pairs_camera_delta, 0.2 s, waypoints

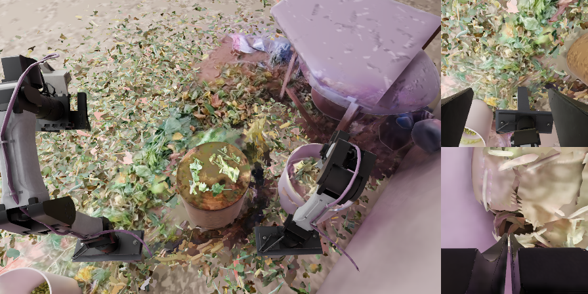R 441 86 1054, 42 40 82, -74 67 5, 2. L -433 -58 739, -5 1 100, 100 -4 5, 87. Camera 1218, 2 -50 -86

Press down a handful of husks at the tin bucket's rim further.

R: position x=-24 y=-37 z=+7 rotation rx=+4.2 ry=+2.0 rz=-0.3 grip=-1 | L: position x=+0 y=+0 z=+0 rotation rx=+0.1 ry=+0.0 rz=+0.0
